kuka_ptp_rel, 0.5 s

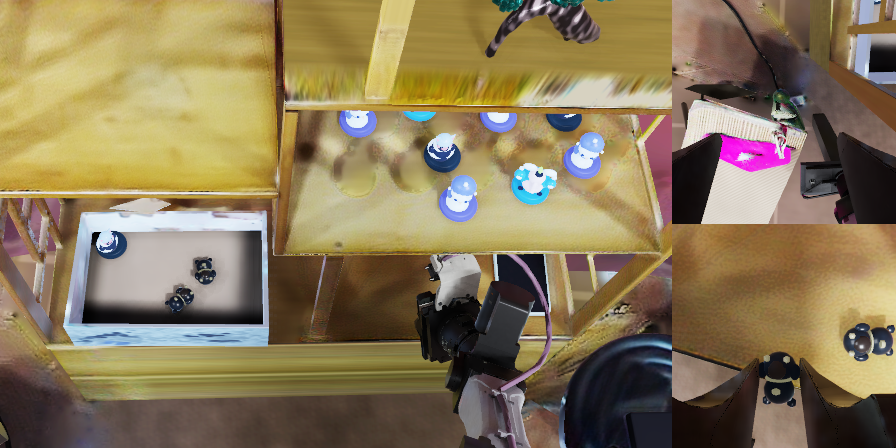R joints -20 73 22 3 -29 -25, 284 -259 39, 73 25 -64, 30 -95 -3, 30. L joints 35 99 124 -93 17 33, 280 391 308, 45 -4 -89, -3 -100 3, 87. Camera -110 -6 1166, 43 -10 -90, -3 -100 9

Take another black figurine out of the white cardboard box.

R: PTP_REL {A1 -1.99, A2 10.70, A3 5.91, A4 0.65, A5 -5.10, A6 -7.01}
R: GRIP(12.4)
